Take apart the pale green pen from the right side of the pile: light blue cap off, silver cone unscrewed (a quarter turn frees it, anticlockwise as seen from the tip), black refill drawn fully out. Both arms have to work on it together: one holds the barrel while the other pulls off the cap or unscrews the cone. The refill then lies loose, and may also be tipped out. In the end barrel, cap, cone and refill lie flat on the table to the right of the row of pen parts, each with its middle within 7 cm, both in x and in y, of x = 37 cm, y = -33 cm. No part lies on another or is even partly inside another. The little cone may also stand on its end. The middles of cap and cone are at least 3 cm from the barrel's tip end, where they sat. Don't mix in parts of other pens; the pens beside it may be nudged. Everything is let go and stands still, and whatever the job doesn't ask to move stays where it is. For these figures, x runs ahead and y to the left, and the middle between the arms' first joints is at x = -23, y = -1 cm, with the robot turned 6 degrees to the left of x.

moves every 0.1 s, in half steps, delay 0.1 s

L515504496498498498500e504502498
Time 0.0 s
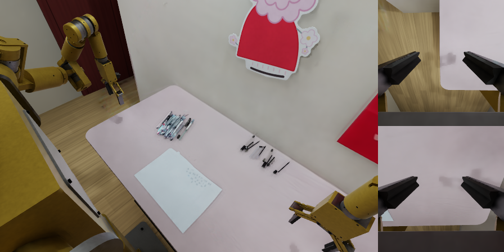C548 R588671294502600504567502426091e583620240 L407673450500600502569501427091e363625457

R504498502 L557514481495494489500e519510492
R504498502 L609524467492488481500e536520484
L651530454491486475500e551526474
L684532444490484469500e563532465
L697530439490484467500e566534458
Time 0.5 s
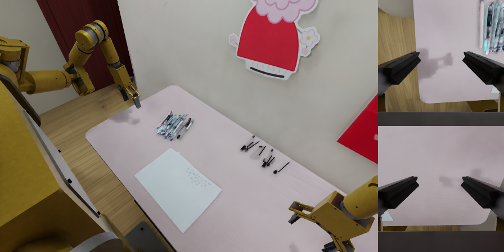C548 R587671293502600504567502426091e583620241 L434677444518598498575485435091e370629453

L699524437492486467500e566534452
L695516435494490465500e565534447
L673506434496492467500e555530446
L647498437497494471500e548526451
L607494448499498478500e535518462
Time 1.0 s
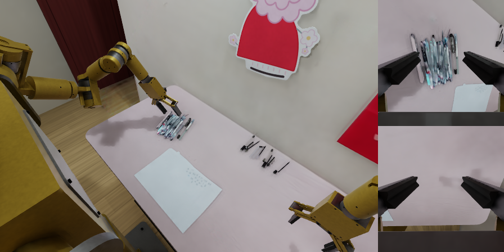C548 R587671294502600504567502426091e583620241 L488680429551586499572456446091e385637441

L561496465497500488500e521512476
L522500481e509504489
L505500493
hold
hold
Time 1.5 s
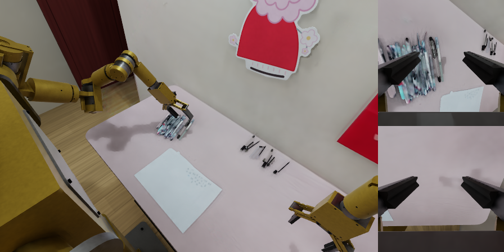C548 R587671294502600504567502426091e583620241 L496680425556583498569452446091e390639437

L500498496
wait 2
L500500498485500508460
L498500496470500515460
L504492500468500514460
L503496504468500516460
L504492502481498510474
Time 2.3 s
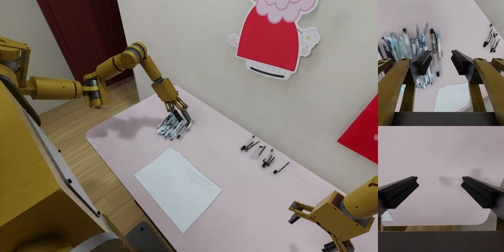C548 R587671294502600504567502426091e583620241 L495681423546587480574450455039e393634439

L505492505496498502487
hold
hold
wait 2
L499514474e499510490
L497538421e495532473
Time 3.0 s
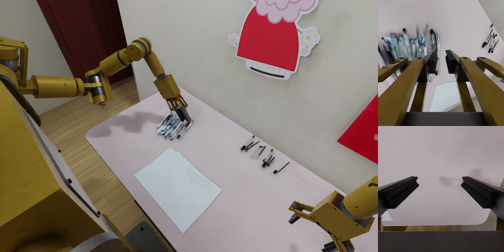C548 R587671294502600504567502426091e583620241 L496680423545586476576450459019e396632440

L493544405e494536469
L493526443e498520482
L496508485
hold
hold
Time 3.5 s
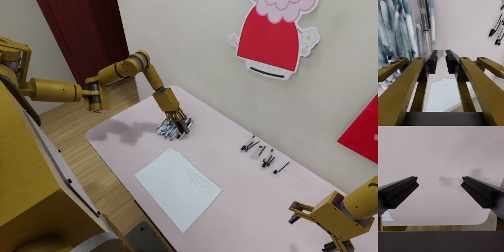C548 R587671294502600504567502426091e583620241 L495687410544586476576450458019e395637435

hold
L502500502
L502502504
L502502504500498502500
L502502502
L504502502
L502502502
L500502502
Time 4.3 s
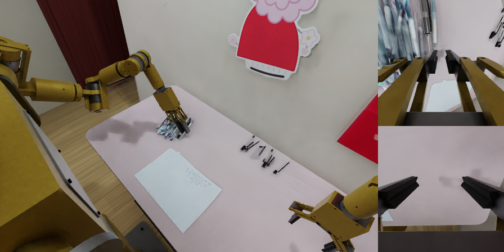C548 R587671294502600504567502426091e583620241 L495687411544587476577450459019e395636435

L500504500
L500504500
L500504500
L500504500
L500506500
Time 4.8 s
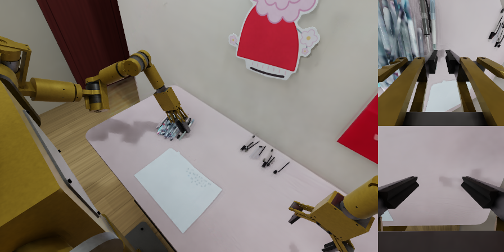C548 R587671294502600504567502426091e583620241 L496687411544587476576450459019e397636435

L500506500505500509500
L498506500510500519500
L504500498510502517500
L506498499512502518500
L500502500513500522500
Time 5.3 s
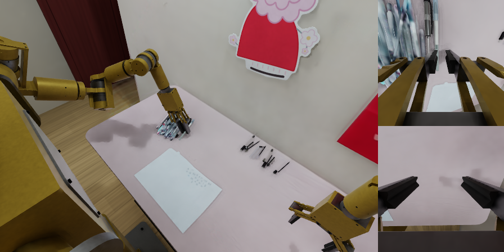C548 R587671294502600504567502426091e583620241 L495689412533593482582462456019e404631433

L504496498510500517500
L504498498510502517500
L504500498510502519500
L504502497512500520500
L504498497512500518500
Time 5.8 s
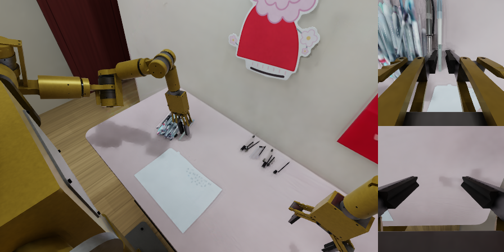C548 R587671294502600504567502426091e583620241 L494691412513599492587485454019e419618424

L502500496510500517500
L504500497510500519500
L504500497508502515500
L505498495503500504500
L502500496
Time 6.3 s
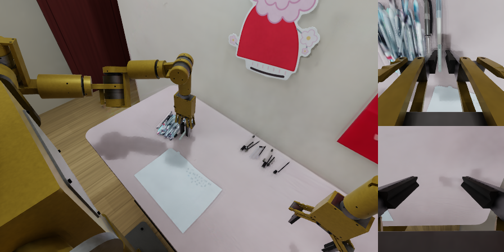C548 R587671294502600504567502426091e583620241 L495692412500600499588500452019e429608413

hold
L498504500
L500504500
Le502488504
L500502500e501488506
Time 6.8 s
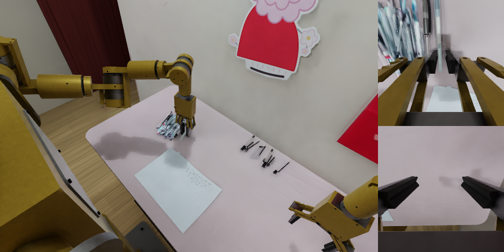C548 R587671294502600504567502426091e583620241 L495692411500600499588499453019e429608413

L499502506
L500504502
hold
L500500500
hold
L500498500
L498498500
hold
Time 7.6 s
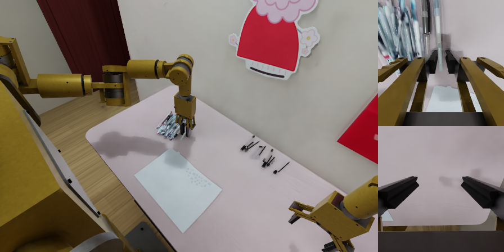C548 R587671294502600504567502426091e583620241 L495692411500600499588499453019e429607414

L500498500
L500496500
hold
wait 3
L500500500500500500481
L500500500500500500481
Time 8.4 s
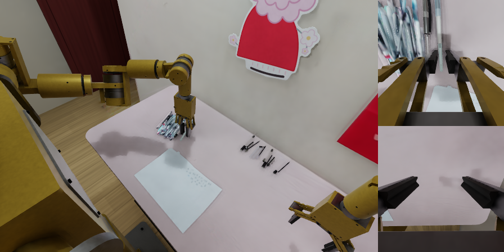C548 R587671294502600504567502426091e583620241 L495692411500600499588500453014e429607414

L500500500500500500491
L500500500500500500493
L500500500500500500493
L500500500500500500493
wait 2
L502486500
L502476500
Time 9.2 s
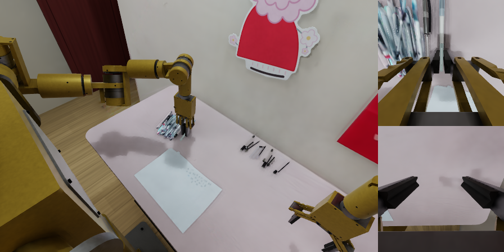C548 R587671294502600504567502426091e583620241 L495692411500600499588500453008e428608415

L515462494494500485493
L526450485485500472493
L529450489482500468493
L533450490482500468493
L516474498490500483493
